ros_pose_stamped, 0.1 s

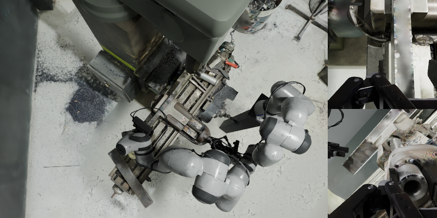R 200 129 15, 100 1 -1, 0 -68 -73, 34. L 581 309 89, 0 -57 -82, -100 -1 0, 53. Camera 414 355 1410, 11 -14 -98, -79 -61 0
right_pose: {position: {x: 0.1999, y: 0.1290, z: 0.0148}, orientation: {x: -0.652, y: 0.280, z: -0.644, w: 0.287}}
right_gripper: {position: 0.0341}
left_pose: {position: {x: 0.5811, y: 0.3089, z: 0.0890}, orientation: {x: 0.677, y: -0.673, z: 0.212, w: 0.211}}
left_gripper: {position: 0.0531}

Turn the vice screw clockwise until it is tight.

right_pose: {position: {x: 0.2003, y: 0.1269, z: 0.0155}, orientation: {x: -0.572, y: 0.416, z: -0.569, w: 0.420}}
right_gripper: {position: 0.0003}
left_pose: {position: {x: 0.5811, y: 0.3090, z: 0.0888}, orientation: {x: 0.676, y: -0.673, z: 0.212, w: 0.211}}
left_gripper: {position: 0.0539}
